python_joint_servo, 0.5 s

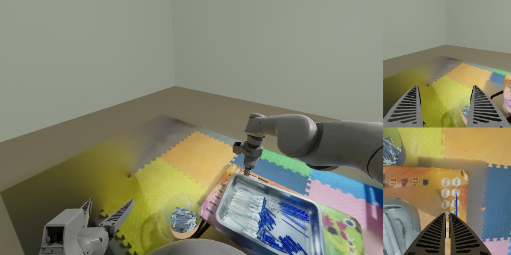R joints 35 -6 -155 -25 84 -35 45, 657 -293 18, 15 -10 -98, 80 -57 18, 8. L joints 126 -18 -6 -163 5 16 -19, 336 271 231, 93 3 -35, 3 -100 -1, 119. Base. Camera 35 25 677, 87 0 -50, 0 -100 1
right.servo_j([0.607, -0.106, -2.703, -0.432, 1.469, -0.619, 0.784])
right.gripper.move(0.008)
left.servo_j([2.195, -0.322, -0.112, -2.854, 0.092, 0.287, -0.325])
left.gripper.move(0.119)
base.move(0.000, 0.000, 0.000)

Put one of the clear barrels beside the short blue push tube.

right.servo_j([0.609, -0.106, -2.705, -0.431, 1.468, -0.619, 0.783])
right.gripper.move(0.009)
base.move(0.000, 0.000, -0.001)
